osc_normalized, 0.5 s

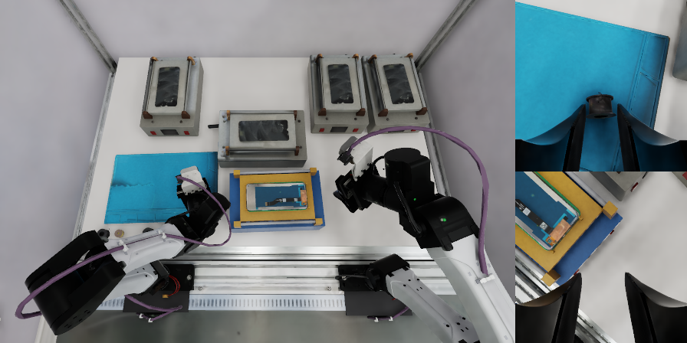R 214 -185 194, 50 49 -71, 70 -71 0, 45. L 262 215 33, 86 30 -41, 32 -95 -1, 30. Camera 20 24 844, 34 0 -94, 0 -100 0

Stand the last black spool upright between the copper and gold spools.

[0.000, 0.000, 0.000, 0.000, 0.000, 0.000, -0.08, -0.115, 0.151, 0.175, -0.080, 0.270, -0.245, 1.00]
